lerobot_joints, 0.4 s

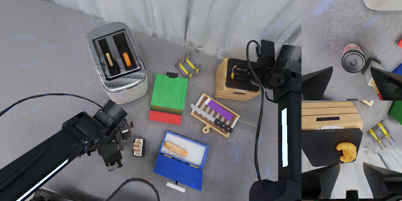R joints -2 138 127 -47 -18 -6, 591 -219 170, 48 29 -83, -20 96 22, 46. L joints -23 93 57 -50 -1 121, 263 147 124, 3 -1 -100, 59 -81 2, 73. Camera 245 5 797, 25 7 -97, 27 -96 0
{"right_j1.pos": -2.3, "right_j2.pos": 138.4, "right_j3.pos": 127.0, "right_j4.pos": -47.1, "right_j5.pos": -17.8, "right_j6.pos": -5.6, "right_grip.pos": 55, "left_j1.pos": -22.7, "left_j2.pos": 93.2, "left_j3.pos": 56.8, "left_j4.pos": -49.7, "left_j5.pos": -1.2, "left_j6.pos": 121.4, "left_grip.pos": 88}

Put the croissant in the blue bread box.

{"right_j1.pos": -2.1, "right_j2.pos": 140.0, "right_j3.pos": 125.6, "right_j4.pos": -43.1, "right_j5.pos": -17.7, "right_j6.pos": -5.3, "right_grip.pos": 56, "left_j1.pos": -22.7, "left_j2.pos": 93.2, "left_j3.pos": 56.8, "left_j4.pos": -49.7, "left_j5.pos": -1.2, "left_j6.pos": 121.4, "left_grip.pos": 89}
